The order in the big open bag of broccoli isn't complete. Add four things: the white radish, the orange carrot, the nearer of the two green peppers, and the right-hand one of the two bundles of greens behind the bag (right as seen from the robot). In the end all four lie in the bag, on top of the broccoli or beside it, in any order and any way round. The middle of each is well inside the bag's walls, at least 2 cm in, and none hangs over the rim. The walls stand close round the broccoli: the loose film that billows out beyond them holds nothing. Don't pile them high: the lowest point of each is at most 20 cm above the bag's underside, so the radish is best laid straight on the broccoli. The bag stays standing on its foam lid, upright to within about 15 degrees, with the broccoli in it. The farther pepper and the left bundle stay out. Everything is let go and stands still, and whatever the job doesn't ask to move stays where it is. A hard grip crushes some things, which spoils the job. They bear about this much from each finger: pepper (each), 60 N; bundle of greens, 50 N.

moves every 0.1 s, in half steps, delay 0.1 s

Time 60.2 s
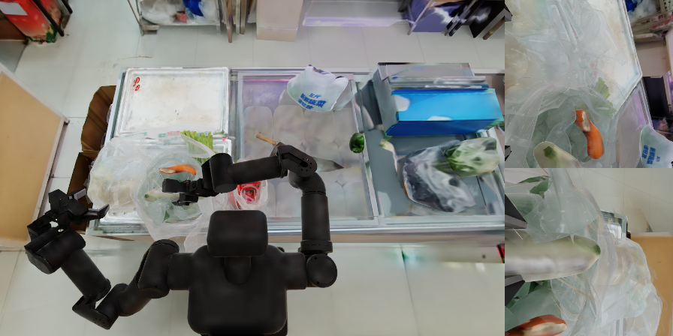C570 R422755313430572504499493600045e541699319 L357739309540559570586501450107e383746216

R502532496
R502532494
R502526494
R500524496
R500526496
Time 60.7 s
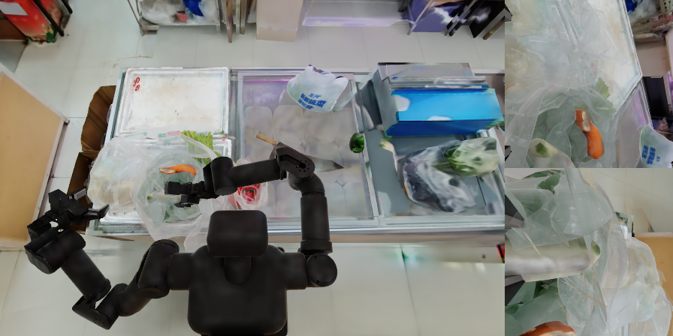C570 R422761313430572504498493600045e541703319 L357739309540559570586501450107e383746216

R500532496
R500532494
R500526494
R500520492
R500516494
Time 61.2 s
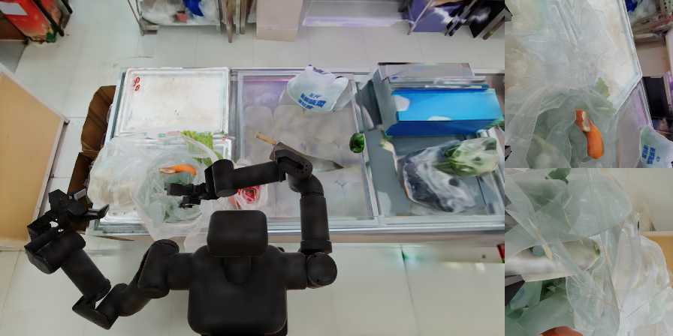C570 R422767313430572505499493600045e540707318 L357739309540559570586501450107e383746216

R500510494498498500531e500518498
R502506494498498500531e500514498
R502504492498498498528
R504506494498498498510
R504506494
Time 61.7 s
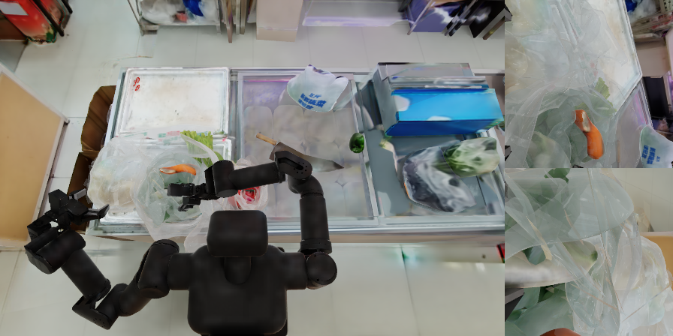C570 R421768313430571504499493600074e541709318 L357739309540559570586501450107e383746216

R504506496
R504506496
R504506498
R512480499
R518452499
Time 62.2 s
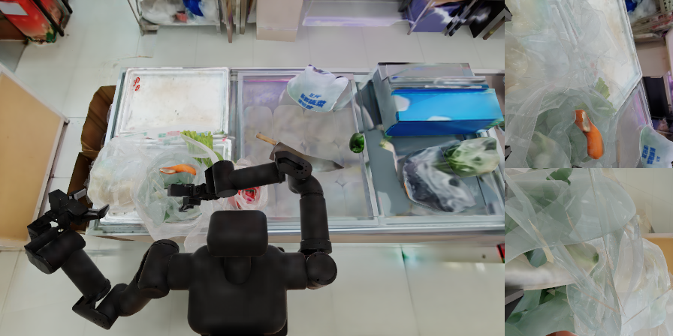C570 R422769312430572503498494600075e541708318 L357739309540559570586501450107e383746216

R530414506500502500500
R543398511
R560398526504506502500
R572410534502510500500
R583420539500514498508
